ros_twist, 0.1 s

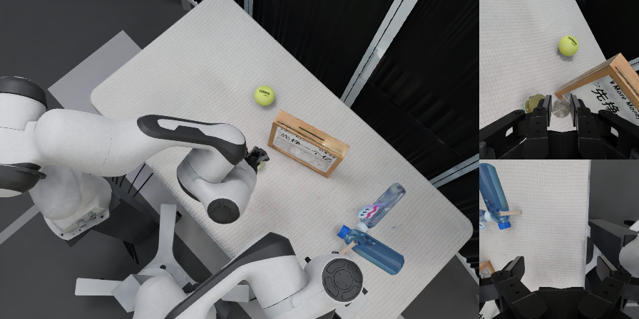R 302 -380 344, 2 1 -100, -100 0 -2, 85. L 430 -40 217, 56 31 -76, 80 -42 42, 23. Camera 175 -276 1430, 18 19 -97, 73 -68 0

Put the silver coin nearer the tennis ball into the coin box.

right_twist: {linear: {x: 0.000, y: 0.000, z: 0.000}, angular: {x: 0.00, y: 0.00, z: 0.00}}
right_gripper: {position: 0.085}
left_twist: {linear: {x: 0.074, y: -0.069, z: 0.043}, angular: {x: 0.55, y: -0.34, z: -0.38}}
left_gripper: {position: 0.000}
